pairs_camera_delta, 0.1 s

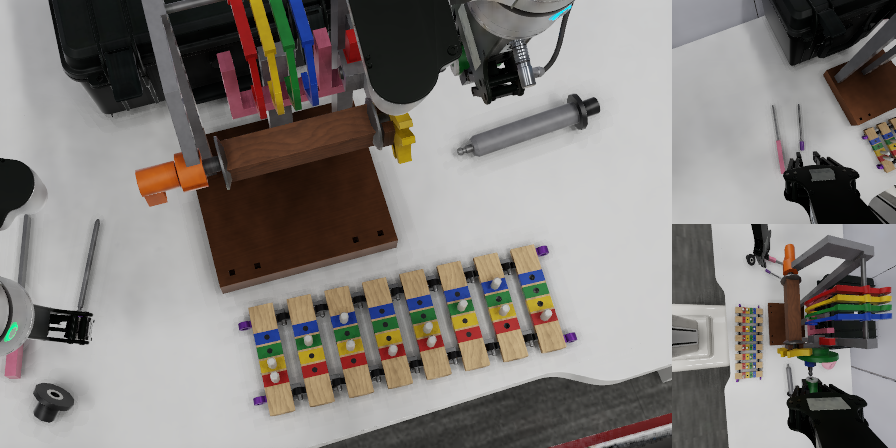R 97 -120 650, -4 9 100, -26 -96 8, 20. L -240 89 779, 2 16 99, 100 9 -4, 28. Camera 822, 0 -34 -94

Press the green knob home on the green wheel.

R: position x=-4 y=+1 z=+0 rotation rx=+0.0 ry=+0.0 rz=+0.0 grip=-13 | L: position x=+0 y=+0 z=+0 grip=+1
